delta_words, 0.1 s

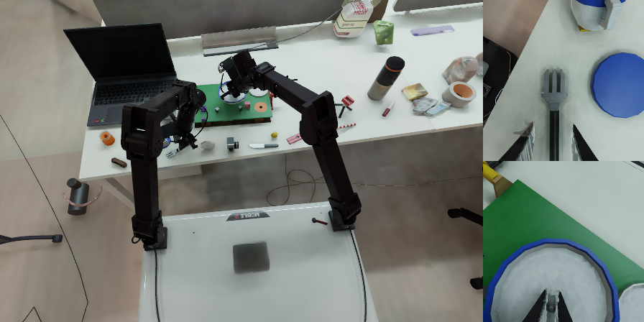R -46 783 722, -41 78 48, 76 0 65, 8. L -249 851 513, -36 91 -22, -57 -3 82, 33. Camera 886, -1 89 46, 100 2 0

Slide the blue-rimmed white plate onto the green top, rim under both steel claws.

R left 11 down 2 away 3 tipaway 1 ccw 3 tipleft 1 close 8 L right 0 open 1
